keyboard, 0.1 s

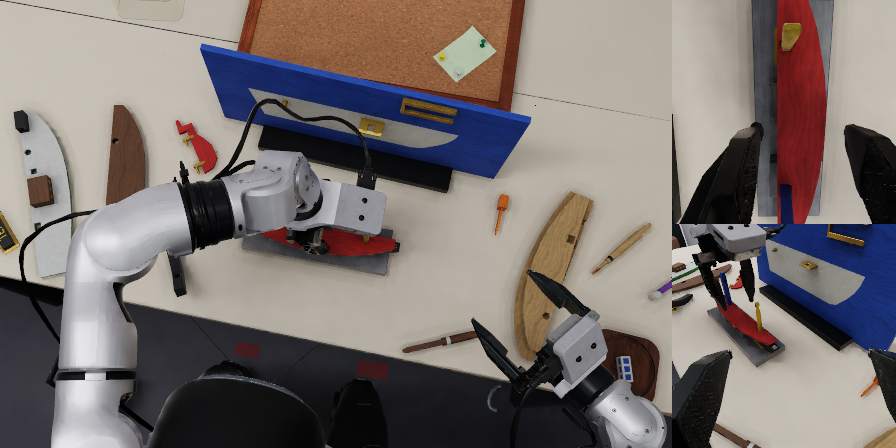R 189 778 123, -62 20 76, 77 0 63, 80. L -13 861 227, 25 97 -7, -17 -2 -99, 45. Camera 940, 0 96 26, 100 0 0

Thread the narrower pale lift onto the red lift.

L> d1 r2 s1 k1
